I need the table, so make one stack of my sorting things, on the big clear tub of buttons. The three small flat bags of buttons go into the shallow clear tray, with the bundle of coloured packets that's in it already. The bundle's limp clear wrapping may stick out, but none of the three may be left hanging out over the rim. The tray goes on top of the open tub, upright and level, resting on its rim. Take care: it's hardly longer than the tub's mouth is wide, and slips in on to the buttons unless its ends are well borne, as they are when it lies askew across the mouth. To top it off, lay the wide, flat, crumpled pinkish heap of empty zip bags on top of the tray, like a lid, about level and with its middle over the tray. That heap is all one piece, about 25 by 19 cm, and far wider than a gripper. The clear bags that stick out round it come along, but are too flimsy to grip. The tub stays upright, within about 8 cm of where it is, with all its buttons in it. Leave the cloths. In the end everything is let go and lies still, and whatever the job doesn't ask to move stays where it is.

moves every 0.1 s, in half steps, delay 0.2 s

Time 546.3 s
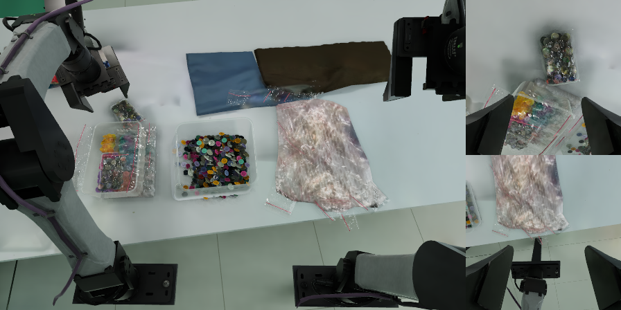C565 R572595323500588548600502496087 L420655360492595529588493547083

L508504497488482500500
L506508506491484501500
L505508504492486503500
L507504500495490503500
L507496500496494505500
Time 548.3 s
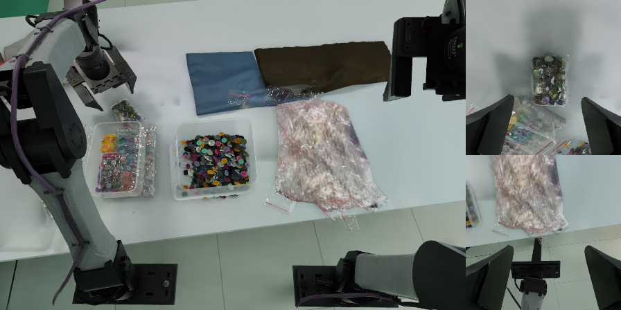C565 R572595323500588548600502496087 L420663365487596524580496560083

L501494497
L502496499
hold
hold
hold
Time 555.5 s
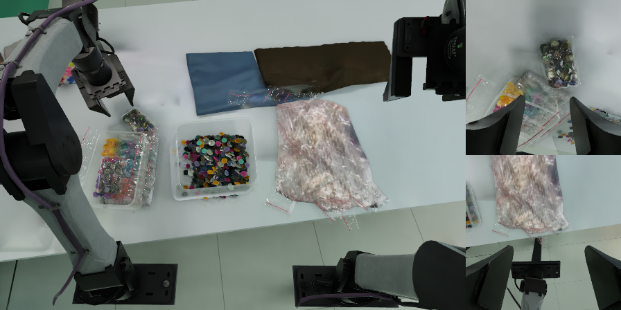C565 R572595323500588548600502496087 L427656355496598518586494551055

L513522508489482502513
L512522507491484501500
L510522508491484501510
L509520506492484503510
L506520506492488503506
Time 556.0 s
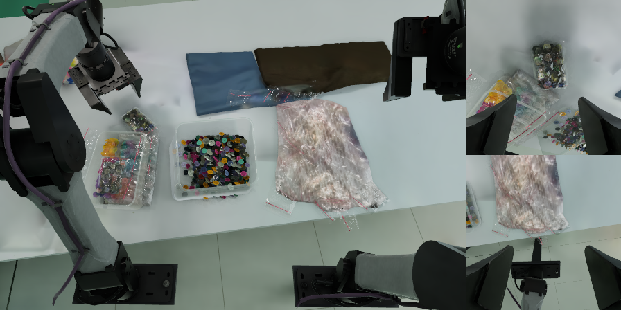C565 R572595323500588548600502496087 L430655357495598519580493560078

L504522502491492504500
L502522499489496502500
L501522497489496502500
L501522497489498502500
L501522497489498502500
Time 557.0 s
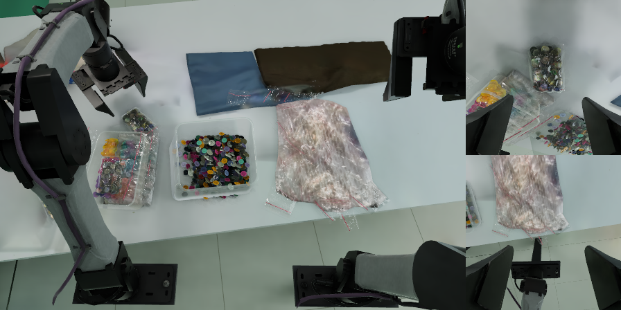C565 R572595323500588548600502496087 L431658358493599515576496565085

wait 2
L500520500499502498500
L501540502
L499564503496504498500
L500578504496504498500
L501572509
L500560512503504498500
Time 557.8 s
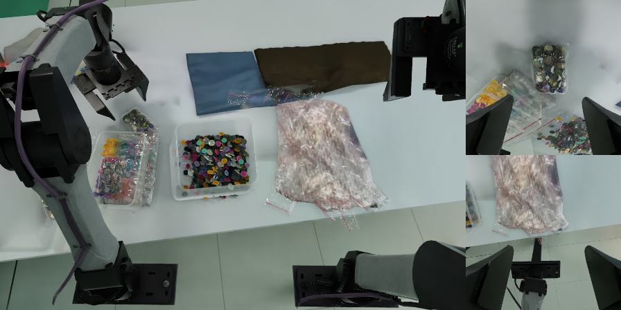C565 R572595323500588548600502496087 L431662356493599512576498565085

L501546516508504497500
L499542517508504497500
L500540514506504498500
L500538512506504498500
L501536509506504498500
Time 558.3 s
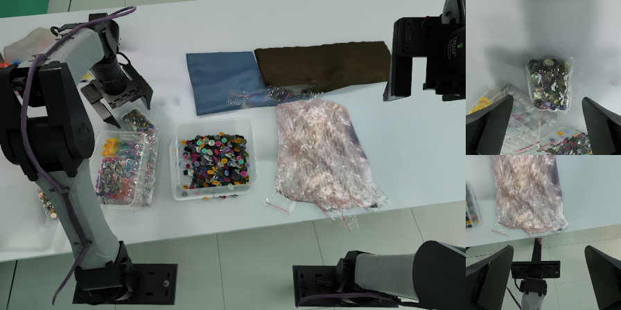C565 R572595323500588548600502496087 L431670356493599510576499565085

L500536507505504497500
L501534509505504497500
L501534509503504498500
L502530506503504498500
L500524504503504498500
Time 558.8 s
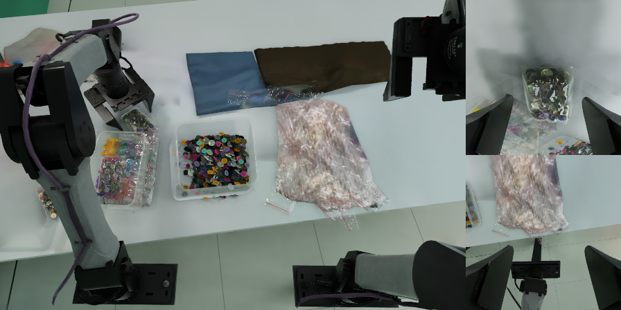C565 R572595323500588548600502496087 L431674357493599511576498565085

L500518504503504498500
L500516504503504498500
L500516504503504498500
L500516504503504498500
L500514504
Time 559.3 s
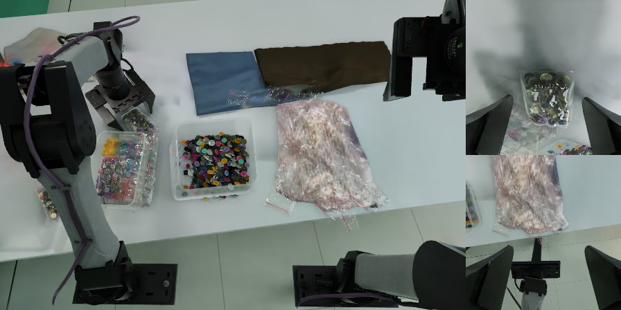C565 R572595323500588548600502496087 L431676357493599511576498565085

L502512503
L501512502
L501512502
L501512502
L501510502
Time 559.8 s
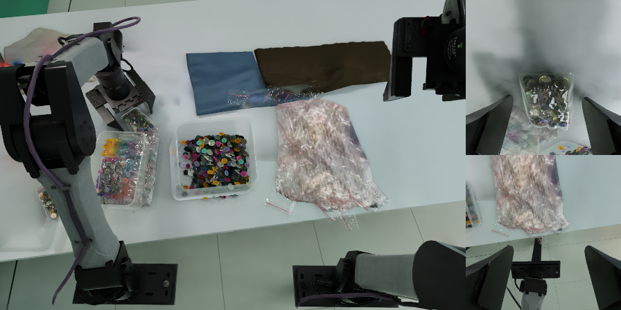C565 R572595323500588548600502496087 L430676357493599512578498563085

L501510502
L501510502
L501510502
L501510502
L501512502
L501510502502498499460
L501512502502498499460
L498510497498498501460
L497510495498498501460
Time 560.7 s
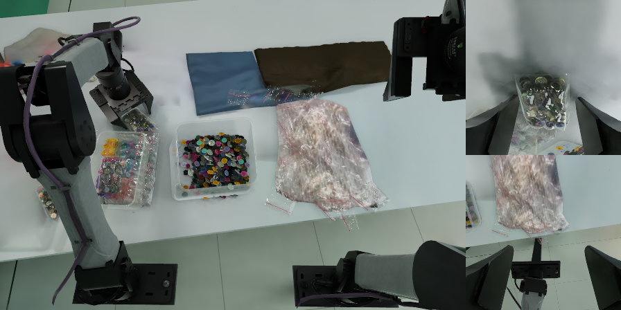C565 R572595323500588548600502496087 L431676358495599513578496563059

L497510495498498501460
L498510497498498501460
L498510494498498501460
L498490501
L500472507
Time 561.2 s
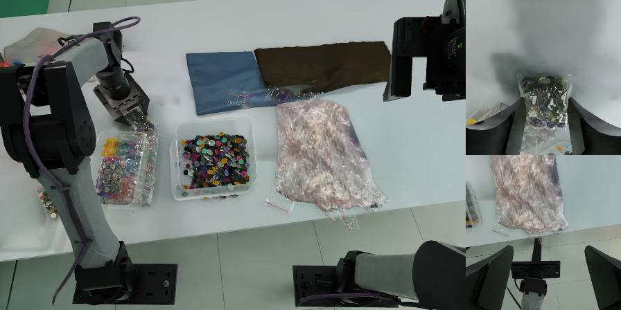C565 R572595323500588548600502496087 L431676358495599513578496563047

L499438513
L500404522
L500372512
L501358494
L504374476490498499490
L504388466487498499490
L507424462486498500490
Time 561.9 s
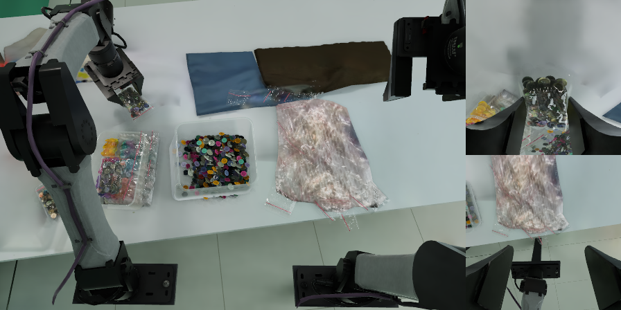C565 R572595323500588548600502496087 L430661366494598519578493562047

L505452463486498500490
L506474465487498499490
L504480473490498499490
L504478481494498502490
L504478483
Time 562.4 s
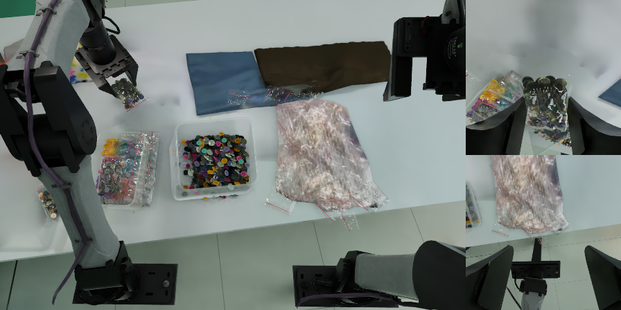C565 R572595323500588548600502496087 L430651364494599516578494563047

L503480486
L501484490
L500488493
L498490497
L498490501
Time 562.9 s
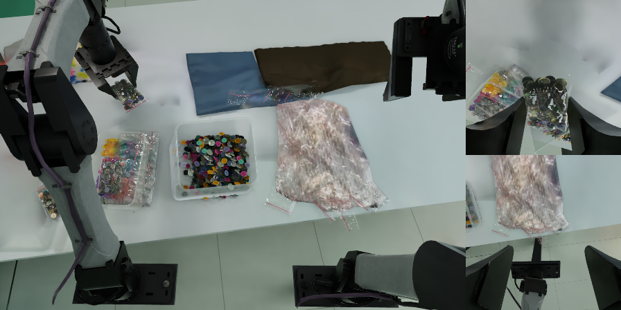C565 R572595323500588548600502496087 L431650362494599513578496563047

L499494503
L498496501
L501496502
L501496502
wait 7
L499498487502510499490
L497498473502520499490
L497498454502534499490
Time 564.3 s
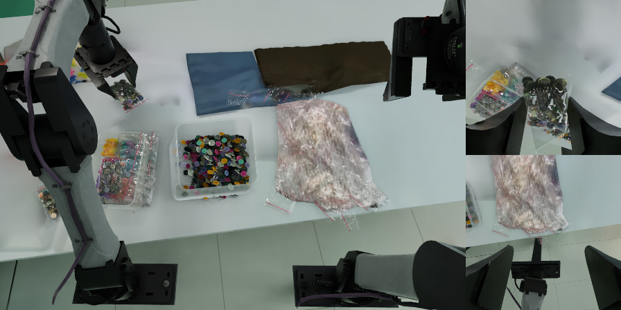C565 R572595323500588548600502496087 L431649361494599512577497563047

L495498448506546498490
L494500447508554497490
L492502448508558497490
L496504453508560495490
L495508451508560495490
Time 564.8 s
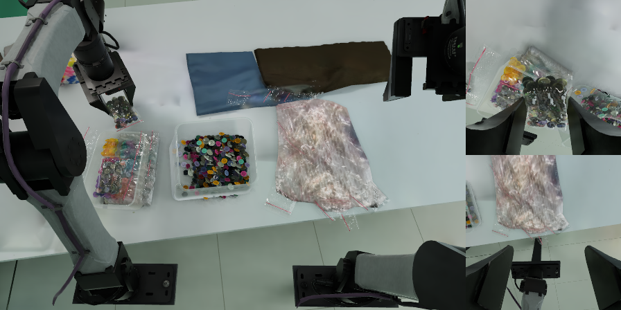C565 R572595323500588548600502496087 L431649347495599510589500547047

L493508449507560493490
L493508449506560494490
L494514458508560495490
L496522464506558494490
L496546479506544494490
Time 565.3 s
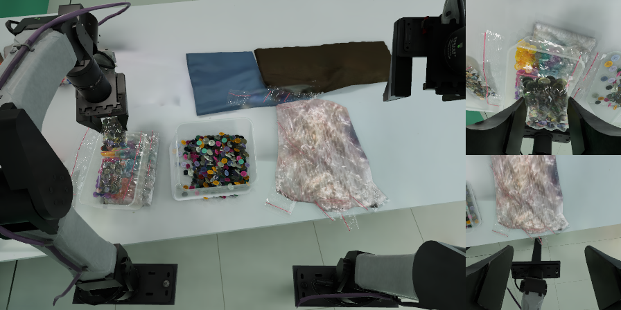C565 R572595323500588548600502496087 L430649334499599511599499514047

L497560492506528494490
L497562502506516494490
L498554511508510495490
L499546520511506495490
L500544519508504495490
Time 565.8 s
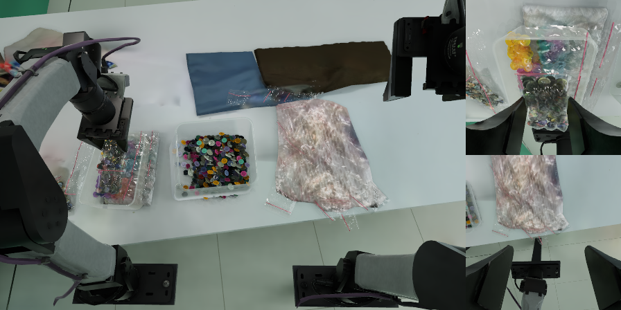C565 R572595323500588548600502496087 L429656327502600509600498495047

L499536517507504493490
L500534514506504494490
L500536512503504493490
L500538507501504494490
L500538507500502493490
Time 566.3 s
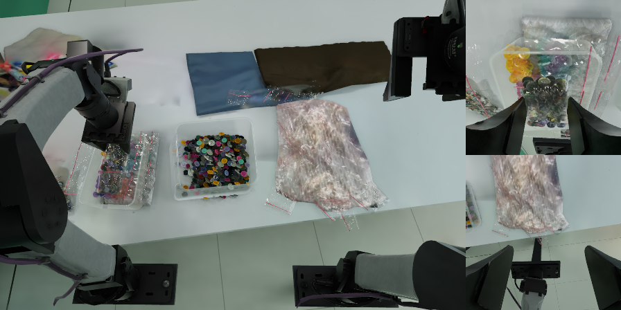C565 R572595323500588548600502496087 L429661328502599513600499493047

L502542506500502493490
L502540506498502494490
L502536503498502494490
L502532503497502492490
L501530502496502493490
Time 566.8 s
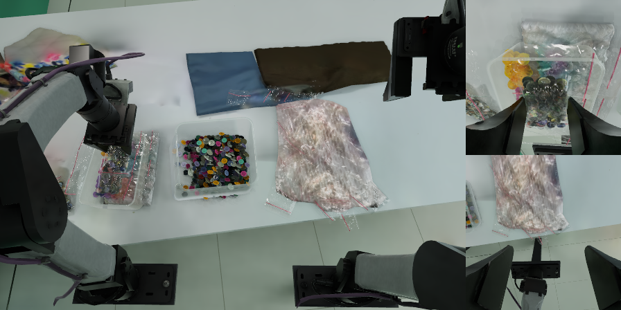C565 R572595323500588548600502496087 L429663329502599515600499493047

L503528501496504493490
L503528501496502493490
L503524501497502495490
L501516502
L501508502
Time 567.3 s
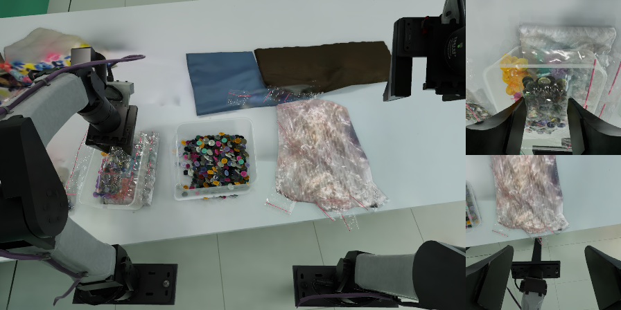C565 R572595323500588548600502496087 L429666329503599514600498493047

L501506502
L501504502
L501504502
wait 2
L500502500500500500514
L500502500500500500512
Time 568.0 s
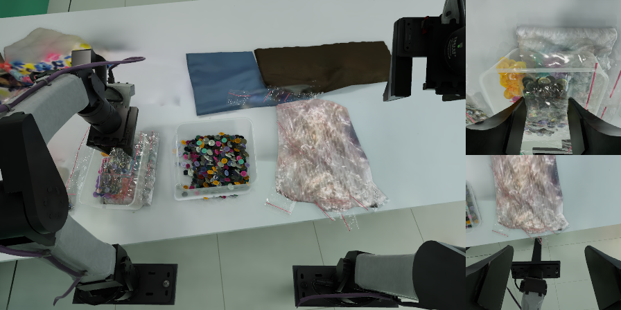C565 R572595323500588548600502496087 L429667329504599513600497492047

L500502500500500500511
L499496498
L499492498
L499492498
L499466498
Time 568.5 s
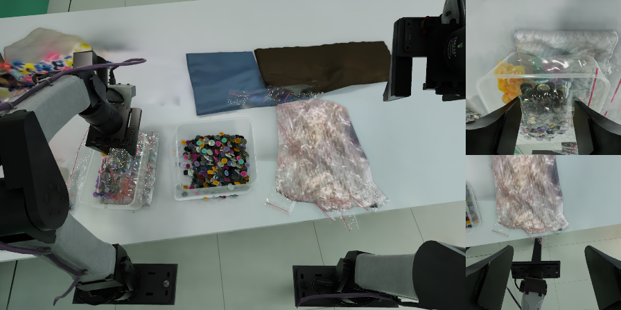C565 R572595323500588548600502496087 L429668330505599513600496492058

L499440498
L496400500
L492364495
L469382470503486501505
L447418444503474501505
L456458436496476500500
L455482434494474499506
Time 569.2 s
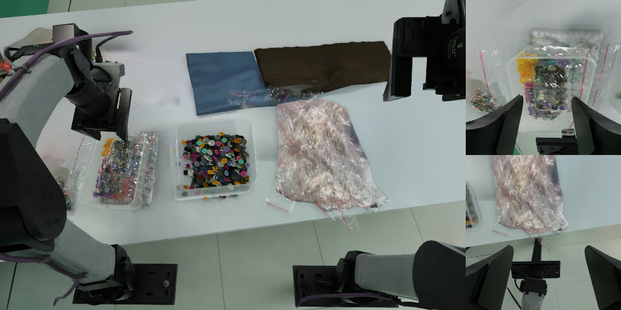C565 R572595323500588548600502496087 L426653333503598518600497496061

L453496435497470499506
L456496440497472499500
L445490445504468502506
L442488451507466503506
L450490456507470503500
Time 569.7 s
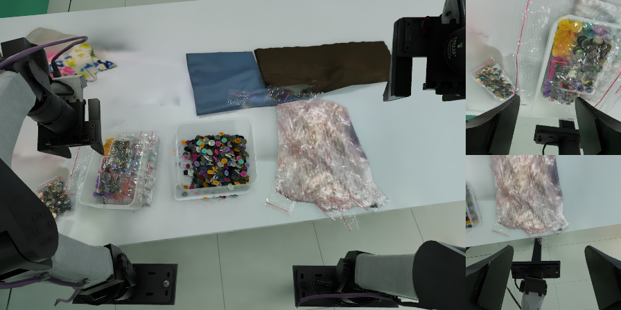C565 R572595323500588548600502496087 L414652321501599517599497515069

L444490458509468503506
L439492461510466505506
L445492466510470505500
L441492467513468506506
L443494470514468507506
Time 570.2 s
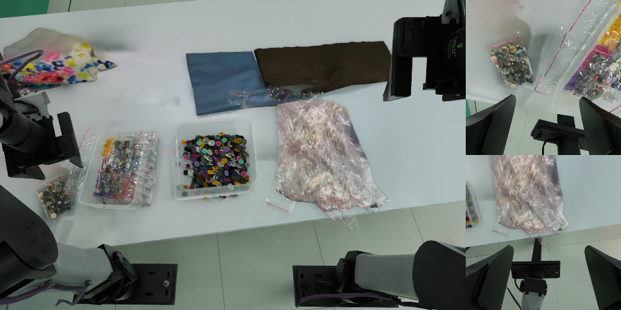C565 R572595323500588548600502496087 L402653311497598517593497536079

L449494473514472507500
L458504482512478507500
L470512493512486507500
L477518498509490506500
L481514500509492506500
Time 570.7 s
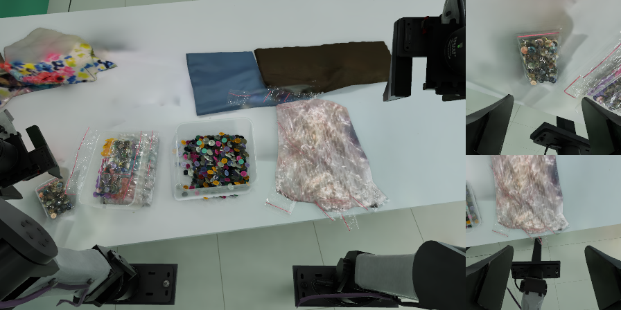C565 R572595323500588548600502496087 L392655303492598519585497553084

L484512505508494505500
L490512507508496505500
L493514507505496504500
L494516506
L493516507
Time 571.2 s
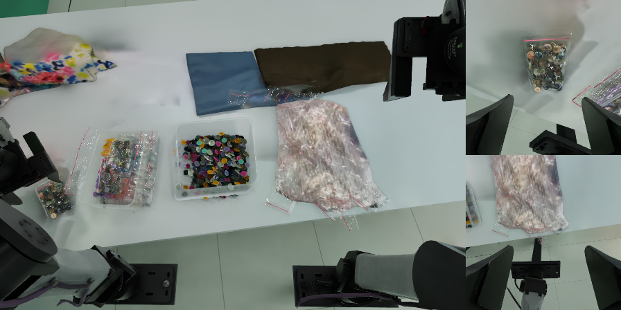C565 R572595323500588548600502496087 L390659302490597521583496555084

L494518506
L496516505
L496510505
L494504506
L496502505
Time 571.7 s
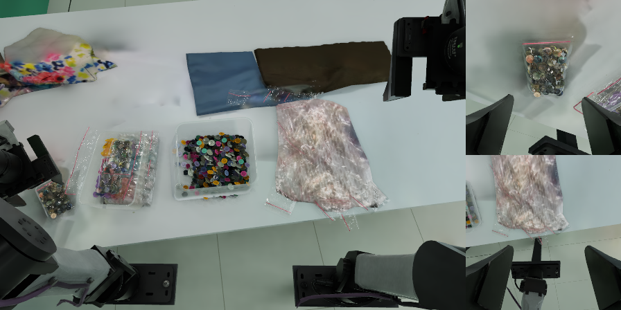C565 R572595323500588548600502496087 L390662302489597522583497555084

L498502504
hold
hold
hold
hold
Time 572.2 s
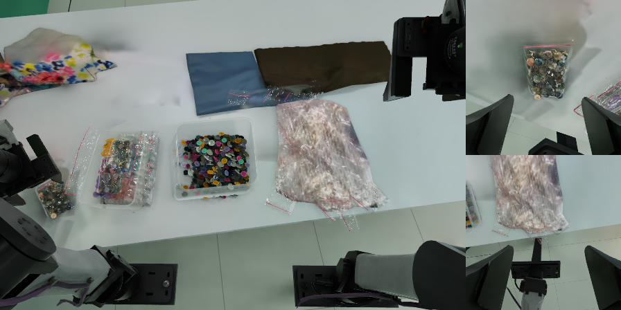C565 R572595323500588548600502496087 L390662303488597523583497556084

hold
hold
L497522499500494500500
L494542502500490500500
L494540502500490500500
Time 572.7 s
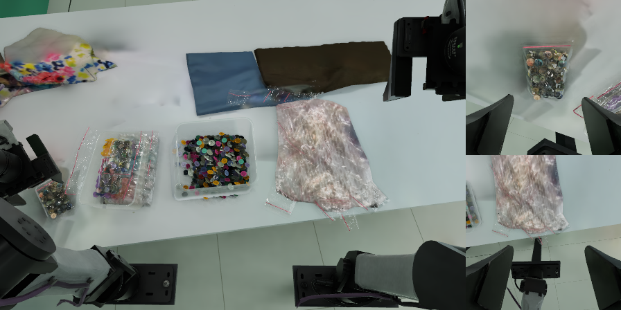C565 R572595323500588548600502496087 L390662303488597523582496557084

L491536504501492502500
L485528507503494505500
L486528504502496506500
L488526503
L489520502
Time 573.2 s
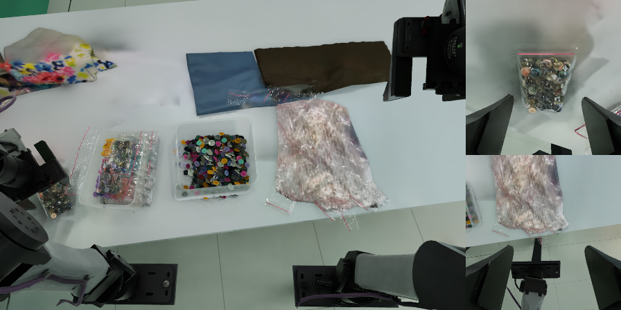C565 R572595323500588548600502496087 L390671303489597522580495560084

L488516503
L488516500
L490516499
L492516498
L492512498
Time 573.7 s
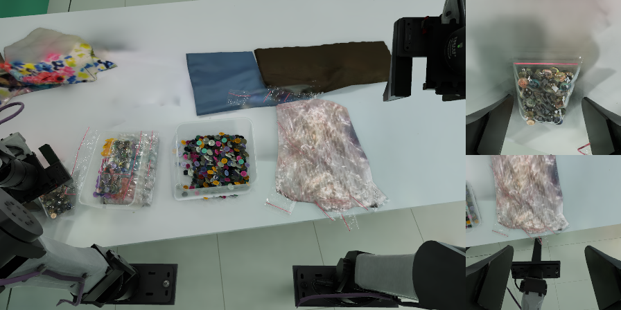C565 R572595323500588548600502496087 L390675303489597522579495561084

L492510498
L492510498
L493510497
L493510497
L493510497
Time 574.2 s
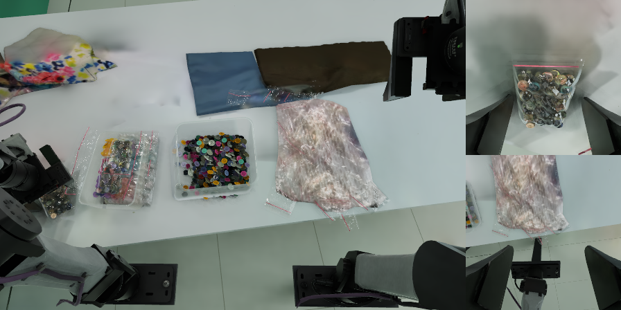C565 R572595323500588548600502496087 L390676303488597522579495561084

L493510497
L493510497
L495510496
L495510496
L496510498
L496510498
L498510497
L498510497
L498510497
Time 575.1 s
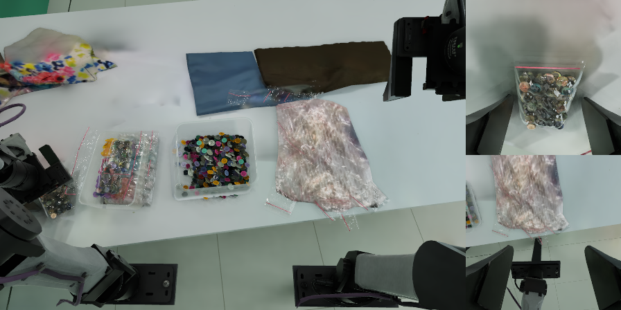C565 R572595323500588548600502496087 L389676303487597523579496561084

L498510497498502501460
L498510497498502501460
L500510493497502499460
L503510491496502498460
L503510491496502498460
L503510491496502498460
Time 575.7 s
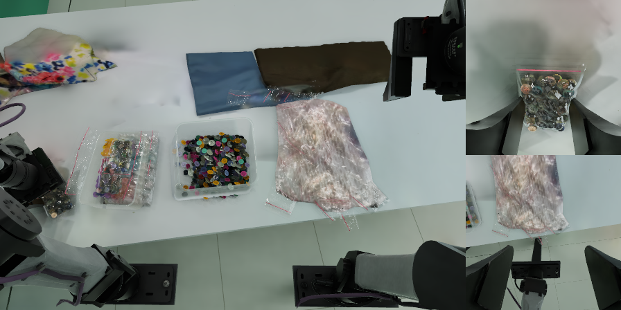C565 R572595323500588548600502496087 L389676304486596524579496562052

L503490491
L503472491
L503432491
L502392492
L498350497
L498326497
L528346492498510501490
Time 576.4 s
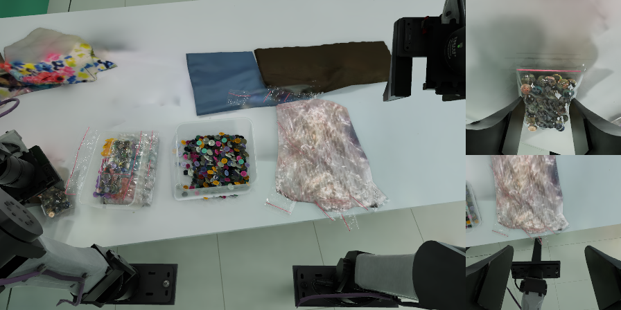C565 R572595323500588548600502496087 L388670304488597523579495562052

L558376484493520497490
L592422481491534494490
L608448490491546494490
L580462491493536497490
L580472491496536498490
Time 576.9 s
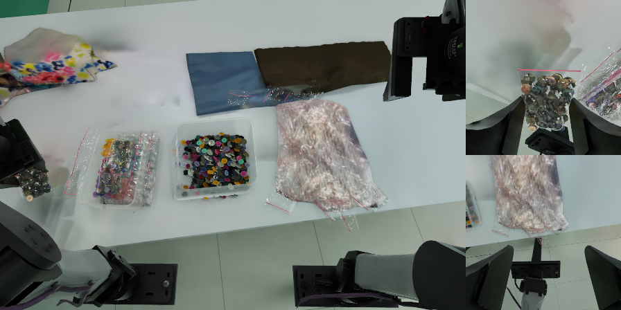C565 R572595323500588548600502496087 L392649308487596526584497554052

L587482491495540496490
L576482489496534498490
L579478494499538498490
L582478494501540497490
L570480490501532497490
